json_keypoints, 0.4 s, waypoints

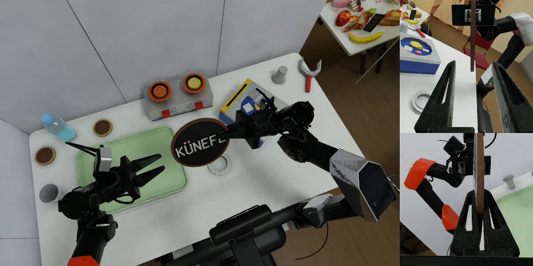R 274 -68 340, 9 99 13, 87 -1 -49, 5. L 262 110 319, 9 -99 9, -87 -4 48, 36. Camera 91 58 903, 34 -13 -93, -35 -94 0
{"right": {"points": [263.5, -186.2, 324.4, 263.3, -67.5, 346.4, 285.3, -67.9, 333.9]}, "left": {"points": [250.9, 228.6, 308.4, 237.4, 108.6, 332.9, 286.6, 110.7, 305.7]}}

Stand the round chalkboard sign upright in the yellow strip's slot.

{"right": {"points": [263.8, -186.2, 324.4, 265.6, -67.6, 345.1, 283.0, -67.8, 335.2]}, "left": {"points": [261.7, 218.5, 302.3, 242.6, 99.8, 328.9, 290.9, 98.9, 301.7]}}
